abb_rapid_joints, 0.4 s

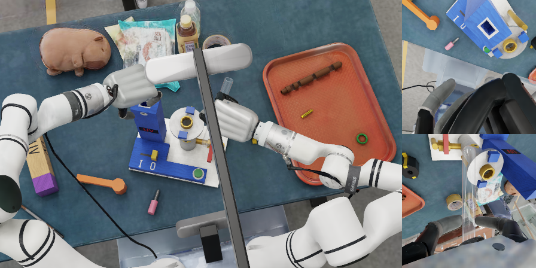R joints 12 -74 48 -124 -110 19 -61, 367 -90 287, 60 13 -79, 24 91 33, 17, tips 3 98 120, -12 115 149, -14 79 83, -30 81 74, -49 81 77. L joints -94 -35 13 -90 129 48 -55, 387 91 348, -27 -9 -96, 38 -93 -2, 37, tips 5 90 125, 27 124 146, 27 71 84, 38 79 72, 51 86 60. Camera -53 46 1417, 31 -7 -95, -22 -98 0
T_ROB_R: MoveAbsJ [12.4,-74.4,48.1,-124.0,-110.0,18.8,-61.3], vmax, fine, tool0;
T_ROB_R: g_MoveTo 17.0;
T_ROB_R: Set_thumb [2.6,97.8,120.0];
T_ROB_R: Set_index [-12.5,114.7,148.5];
T_ROB_R: Set_middle [-14.4,78.7,82.9];
T_ROB_R: Set_ring [-30.3,81.0,74.0];
T_ROB_R: Set_little [-49.2,80.7,76.8];
T_ROB_L: MoveAbsJ [-93.6,-35.3,13.1,-89.9,128.9,47.8,-55.0], vmax, fine, tool0;
T_ROB_L: g_MoveTo 37.0;
T_ROB_L: Set_thumb [5.2,90.1,125.2];
T_ROB_L: Set_index [26.6,123.8,146.1];
T_ROB_L: Set_middle [27.3,71.1,84.1];
T_ROB_L: Set_ring [37.9,79.3,71.8];
T_ROB_L: Set_little [51.2,85.8,59.5];

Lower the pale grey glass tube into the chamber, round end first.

T_ROB_R: MoveAbsJ [16.2,-72.9,49.3,-123.8,-113.1,18.5,-63.5], vmax, fine, tool0;
T_ROB_R: g_MoveTo 0.0;
T_ROB_R: Set_thumb [2.6,97.7,120.1];
T_ROB_L: MoveAbsJ [-99.7,-42.3,15.1,-72.4,133.4,57.0,-71.4], vmax, fine, tool0;
T_ROB_L: g_MoveTo 43.9;
T_ROB_L: Set_thumb [5.0,90.6,124.6];
T_ROB_L: Set_index [26.6,123.0,145.9];
